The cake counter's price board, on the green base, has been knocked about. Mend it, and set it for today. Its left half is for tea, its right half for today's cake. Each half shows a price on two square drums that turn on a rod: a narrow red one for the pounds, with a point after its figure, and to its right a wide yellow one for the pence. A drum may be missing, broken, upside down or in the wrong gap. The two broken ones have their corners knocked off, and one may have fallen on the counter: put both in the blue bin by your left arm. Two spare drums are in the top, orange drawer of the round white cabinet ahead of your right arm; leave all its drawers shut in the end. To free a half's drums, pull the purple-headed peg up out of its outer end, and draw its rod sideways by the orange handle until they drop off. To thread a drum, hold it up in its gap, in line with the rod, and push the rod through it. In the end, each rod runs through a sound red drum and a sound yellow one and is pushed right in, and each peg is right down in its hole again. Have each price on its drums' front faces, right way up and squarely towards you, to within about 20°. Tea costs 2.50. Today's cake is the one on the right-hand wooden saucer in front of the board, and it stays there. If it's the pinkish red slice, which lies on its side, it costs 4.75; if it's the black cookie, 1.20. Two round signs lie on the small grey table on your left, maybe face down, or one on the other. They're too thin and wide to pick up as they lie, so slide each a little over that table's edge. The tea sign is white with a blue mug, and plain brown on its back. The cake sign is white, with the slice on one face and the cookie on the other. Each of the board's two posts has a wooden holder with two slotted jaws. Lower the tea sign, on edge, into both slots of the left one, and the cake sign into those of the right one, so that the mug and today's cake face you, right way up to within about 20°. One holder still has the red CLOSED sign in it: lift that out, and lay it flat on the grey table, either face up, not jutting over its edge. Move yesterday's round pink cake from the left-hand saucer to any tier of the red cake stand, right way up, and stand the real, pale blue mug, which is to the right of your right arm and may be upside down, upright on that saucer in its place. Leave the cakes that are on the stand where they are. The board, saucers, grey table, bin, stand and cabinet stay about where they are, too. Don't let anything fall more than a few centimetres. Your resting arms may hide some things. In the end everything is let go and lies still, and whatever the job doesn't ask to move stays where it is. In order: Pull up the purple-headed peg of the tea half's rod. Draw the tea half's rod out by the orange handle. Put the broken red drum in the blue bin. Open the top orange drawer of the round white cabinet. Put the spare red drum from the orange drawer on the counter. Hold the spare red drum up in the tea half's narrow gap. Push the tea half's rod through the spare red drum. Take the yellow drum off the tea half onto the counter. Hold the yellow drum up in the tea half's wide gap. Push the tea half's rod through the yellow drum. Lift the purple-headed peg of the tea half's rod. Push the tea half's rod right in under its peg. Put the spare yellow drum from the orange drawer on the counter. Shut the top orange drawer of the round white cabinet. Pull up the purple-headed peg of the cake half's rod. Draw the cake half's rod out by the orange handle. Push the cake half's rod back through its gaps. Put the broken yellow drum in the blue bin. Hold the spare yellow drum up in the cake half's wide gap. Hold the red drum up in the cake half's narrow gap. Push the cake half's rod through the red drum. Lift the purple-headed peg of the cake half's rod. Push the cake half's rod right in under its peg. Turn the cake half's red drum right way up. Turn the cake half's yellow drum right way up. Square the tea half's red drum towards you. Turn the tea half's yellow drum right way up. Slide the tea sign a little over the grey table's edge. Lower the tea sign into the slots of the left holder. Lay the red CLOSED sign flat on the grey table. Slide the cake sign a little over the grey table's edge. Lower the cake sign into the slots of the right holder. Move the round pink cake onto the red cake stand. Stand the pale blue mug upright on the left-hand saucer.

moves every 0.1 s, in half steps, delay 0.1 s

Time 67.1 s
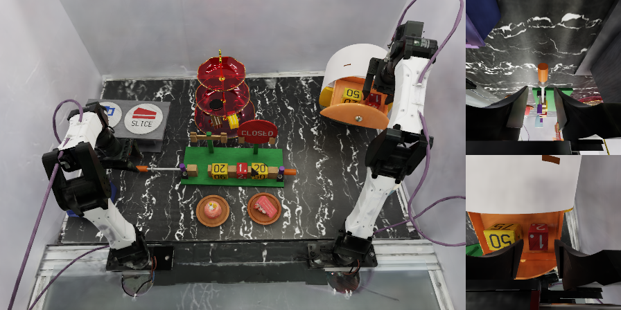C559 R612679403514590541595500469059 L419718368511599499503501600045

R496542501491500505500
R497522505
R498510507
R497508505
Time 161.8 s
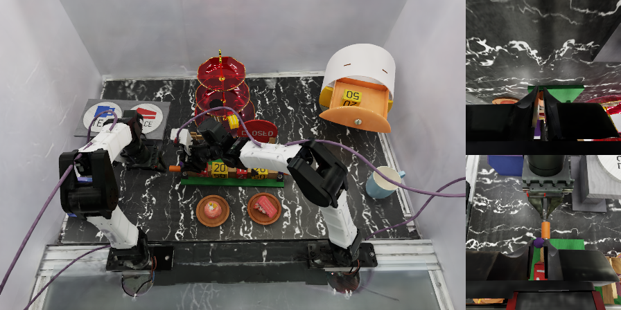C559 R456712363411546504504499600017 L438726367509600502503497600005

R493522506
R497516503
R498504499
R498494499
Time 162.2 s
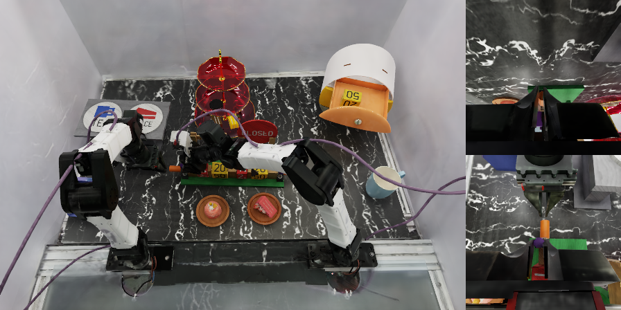C559 R455716364412547504504500600017 L438726367509600502503497600005

R498492499
R498492499
R498494499
R499494498
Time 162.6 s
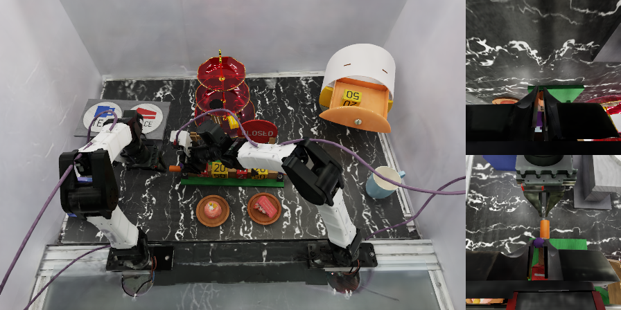C559 R455715364412547504504500600017 L438726367509600502503497600005

R498494499
R498494501
R500494500
R500496500
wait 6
R501504502499502498500
R499510502
R499510502
R501510502
R501510504499502498524
R501510504499502498524
R501510504499502498520
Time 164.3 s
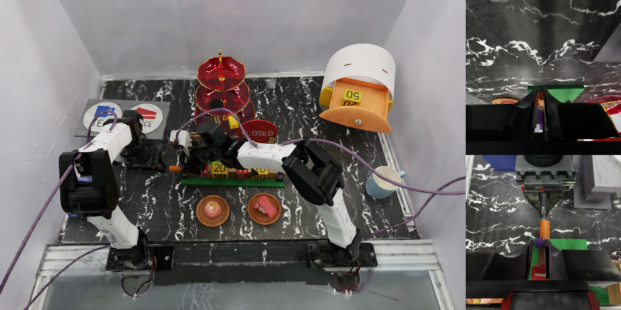C559 R455715364412547504504500600039 L438726367509600502503497600005

R501510502
R499510502
R501508502
R501508502
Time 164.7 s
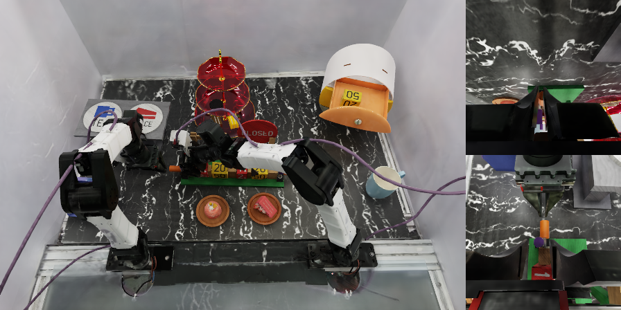C559 R455715364412547504505500600040 L438726367509600502503497600005

R501508502
R500508500
R511482501
R523454500
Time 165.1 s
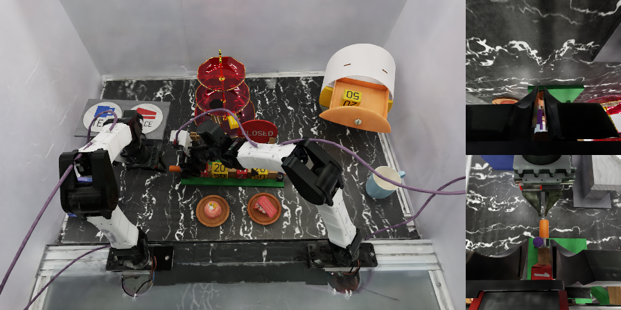C559 R455716364412548504505500600040 L438726367509600502503497600005

R540416503498504499500
R554378505498510499500
R570332517498522501507
R580306525496532501507
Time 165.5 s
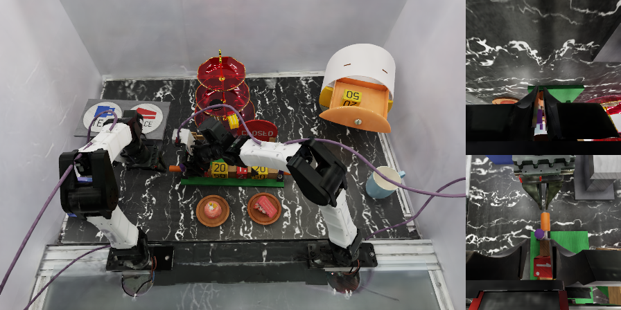C559 R461709365415552506509504600042 L438726367509600502503497600005

R594308529493544498511
R608326529485552492507
R623352529480558487505
R631368529477560484500
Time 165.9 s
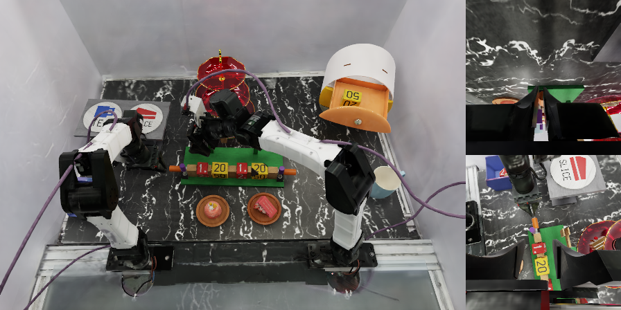C559 R472680372417550524530505595053 L438726367509600502503497600005

R647390526474562483506
R657404523474562483506
R675430522474562483511
R685444521475562484507
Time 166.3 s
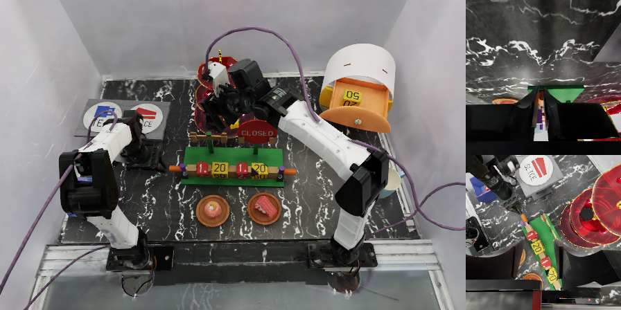C559 R490664380430558542558511581060 L438726367509600502503497600005

R693458519475560484506
R695462518477560486500
R692462515480558487508
R689464512480556487507
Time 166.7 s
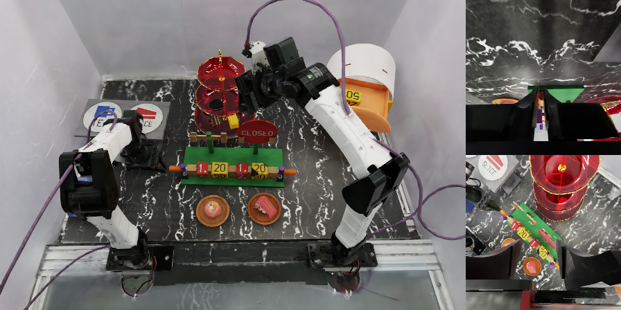C559 R518659389450567554581514557067 L438726367509600502503497600005

R686464511480556489509
R681470512480556487505
R672502519475554486505
R665532523469554486500
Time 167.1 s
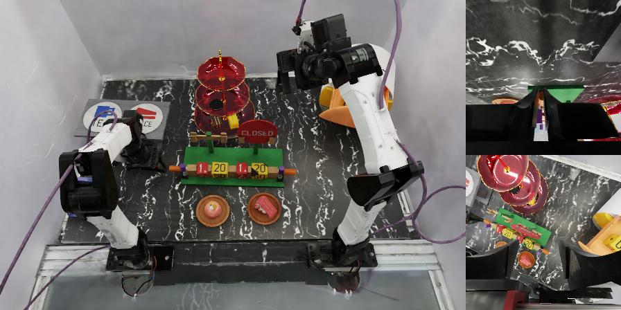C559 R543650394467569564593514534076 L438726367509600502503497600005

R661564524465554487500
R656570528469554488500
R651576531474552489500
R646578537478552488500
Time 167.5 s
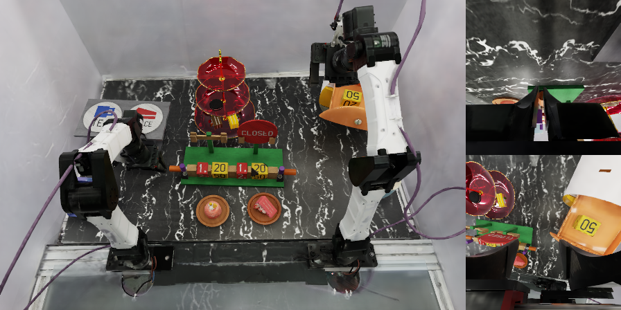C559 R571659402491580560599511500077 L438726367509600502503497600005

R646586543478554488500
R647590549480554487500
R602562535487538491500
R557524519496522493500
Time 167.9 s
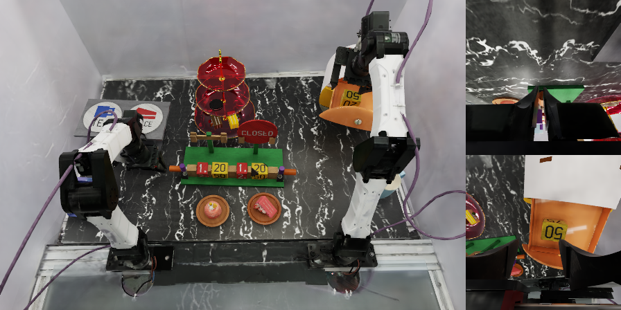C559 R590673408508586550597505476077 L438726367509600502503497600005

R519490501503510495500
R501474498507504496500
R501480496
R498486494
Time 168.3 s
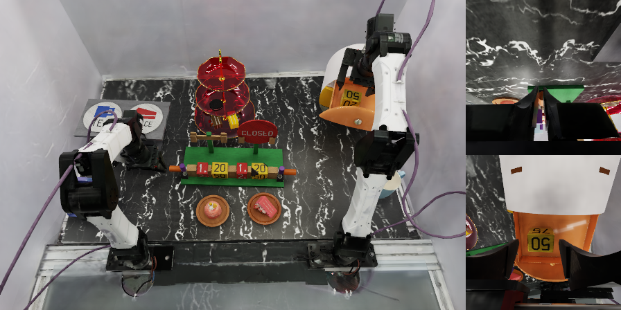C559 R596675410513587548595503469077 L438726367509600502503497600005

R498486494
R498486494
R498486494
R500488494
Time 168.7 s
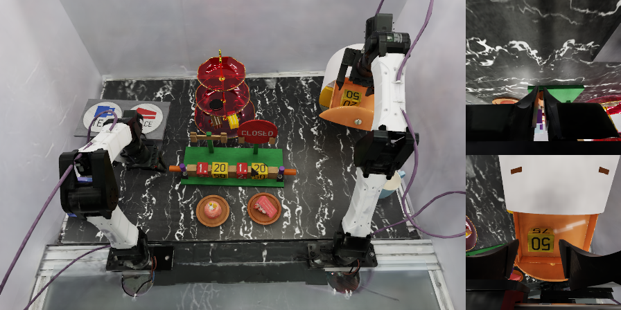C559 R596675410514587548595502469077 L438726367509600502503497600005

R500488494
R498488494
R498490494
R499496496
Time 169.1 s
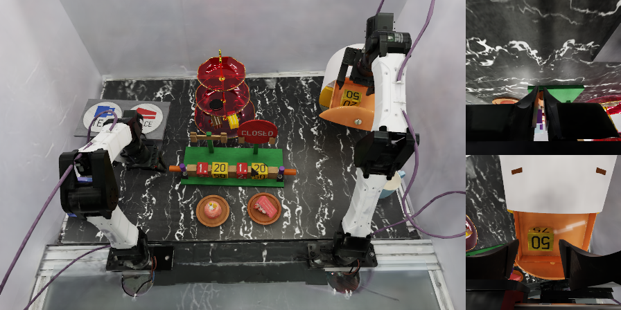C559 R596674410514586549595502469077 L438726367509600502503497600005

hold
R500504500
R500506500
R500506500
R500506500
R500506500
R500504500
R500506500
R500504500
R500504500
R500504500
R498504492496500501500
R496504485492502502500
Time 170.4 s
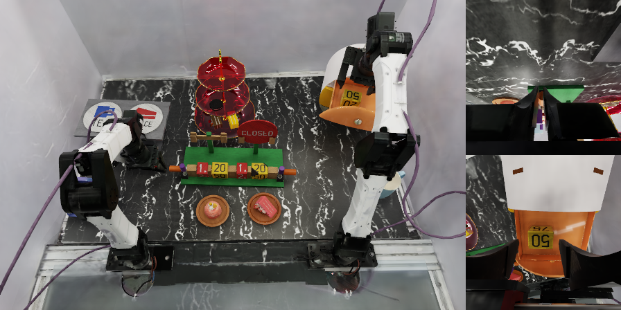C559 R596673409514586549595502469077 L438726367509600502503497600005

R496504480492502502500
R496502478490504503500
R494504479492504502500
R494502479492504502500
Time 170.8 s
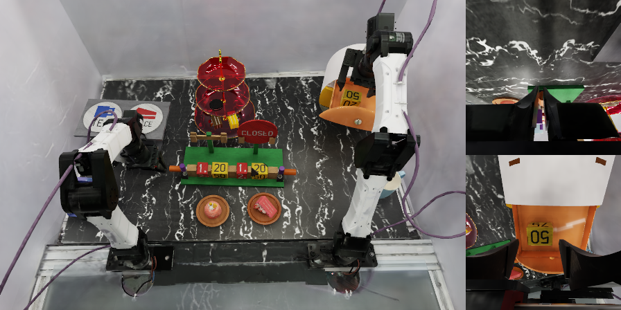C559 R595673407514588546595502468077 L438726367509600502503497600005

R495504483492504500500
R497504484494504500500
R499502490
R501500496
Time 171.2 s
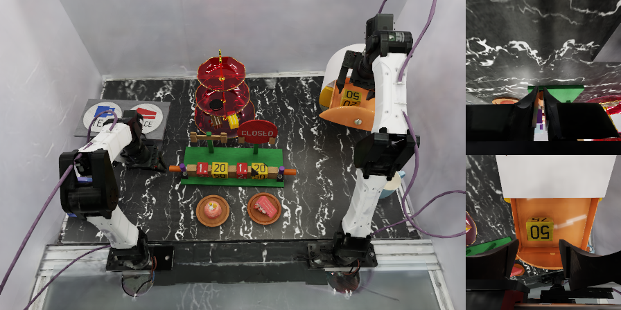C559 R595674405514589543594502467077 L438726367509600502503497600005

R501500496
hold
hold
hold
R503518503492496500500
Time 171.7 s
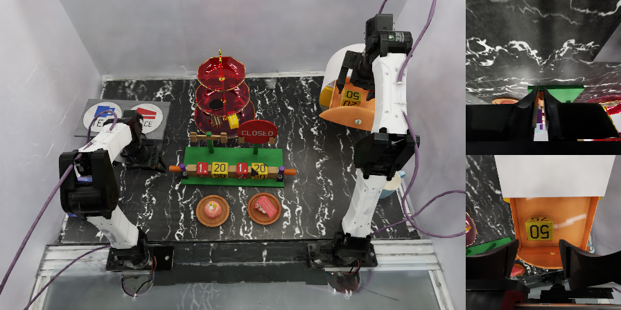C559 R595674405514589543594501466077 L438726367509600502503497600005

R505534509488494501500
R506540513486492502500
R504556515486492502500
R504560513486492502500
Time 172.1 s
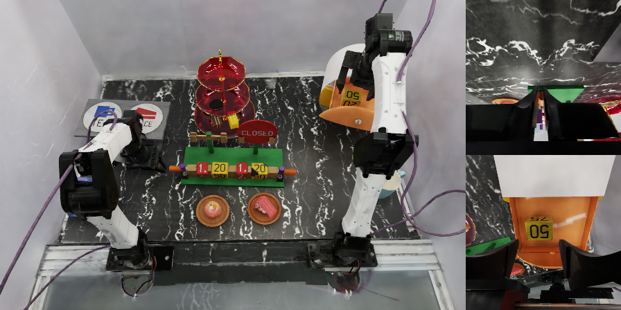C559 R595675405514590540594500467077 L438726367509600502503497600005

R503556510490494503500
R504546513494494502500
R503534516
R502520514504494501500
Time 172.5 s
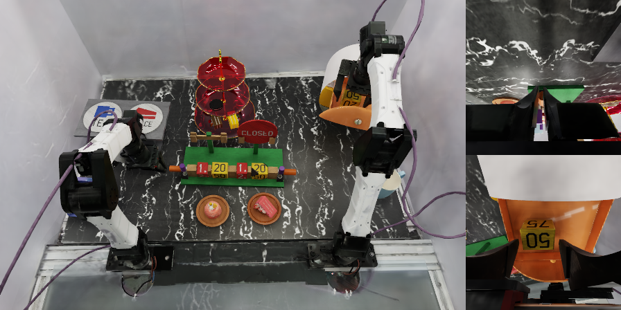C559 R595683405513593534594498467077 L438726367509600502503497600005

R501518512505496503500
R503518510505496503500
R503504510509496502500
R501496510509496502500
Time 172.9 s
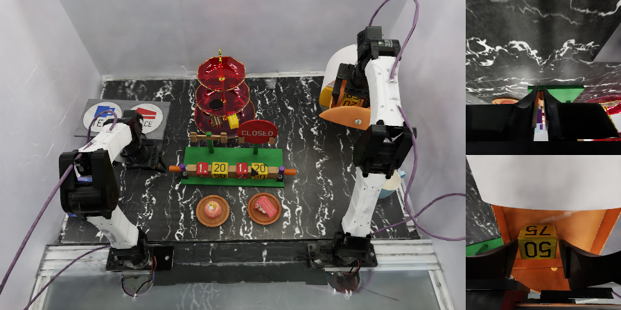C559 R595687405513594533595498467077 L438726367509600502503497600005

R500494508507496502500
R500496508507496502500
R502496508505496503500
R502496506504496501492
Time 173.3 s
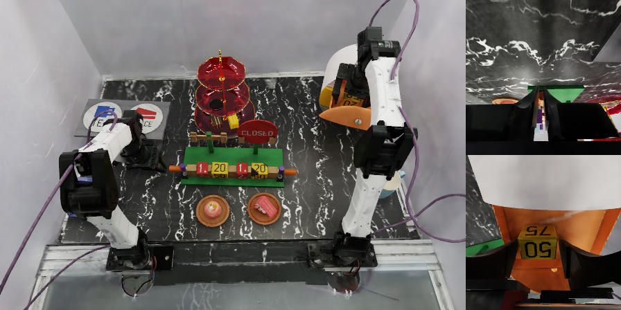C559 R595687406513593535595498468077 L438726367509600502503497600005

R501496504504496501492
R501496502502496501484
R500496500502498501484
R502498499500498500484
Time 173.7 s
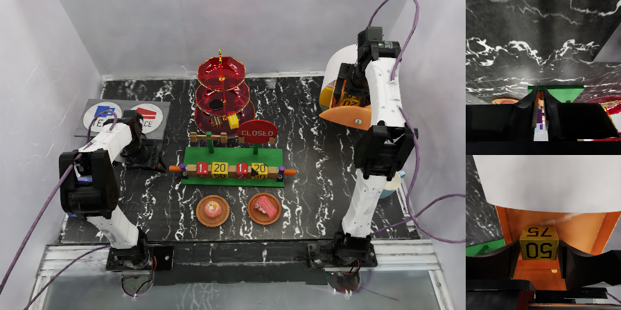C559 R595687406512592536595499469063 L438726367509600502503497600005

R504500499500500500484
R504500499500500500484
R504502499500502500492
R504502499500502500492
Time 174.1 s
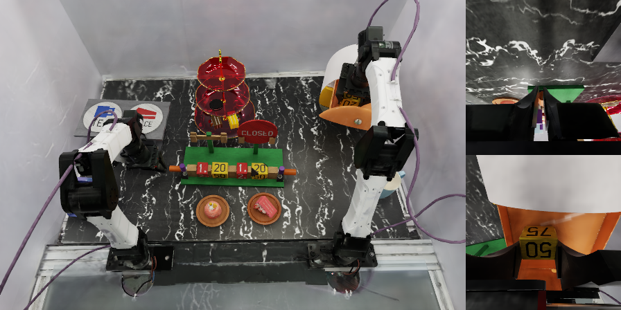C559 R595686406512592537595500470054 L438726367509600502503497600005

R502502499500502500492
hold
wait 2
R500478500
R500456500
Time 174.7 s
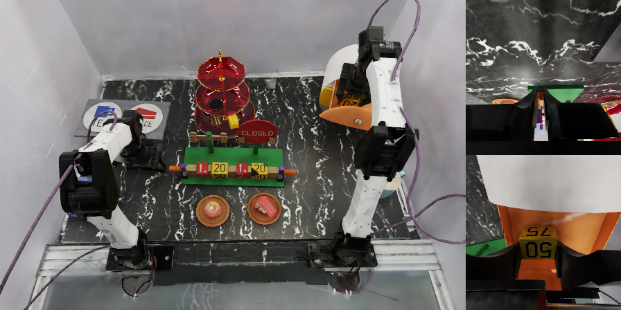C559 R595686406511592537595500470054 L438726367509600502503497600005

R500428500512500499490
R500426500518500497490
R494440485518498497490
R488422481526494497490
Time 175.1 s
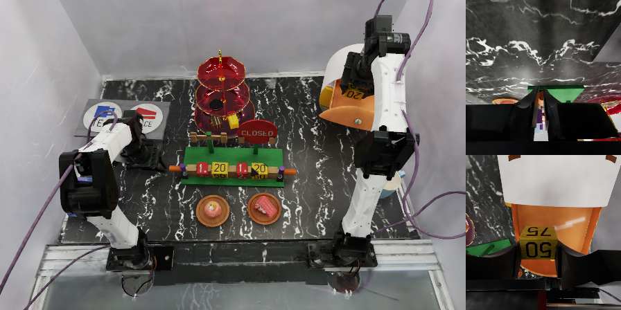C559 R595675407512589545595502470054 L438726367509600502503497600005

R471408465534480494490
R455404459538464493490
R426428445533438491490
R399450440526418488490
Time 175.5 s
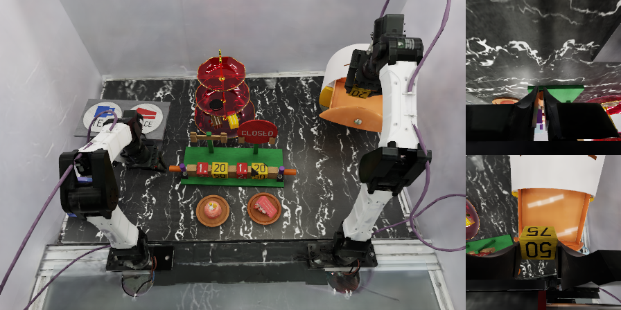C559 R592662397510581558598503480054 L438726367509600502503497600005

R374478432519398486490
R365490429514386483490
R363496423514380483490
R361496417514378483490
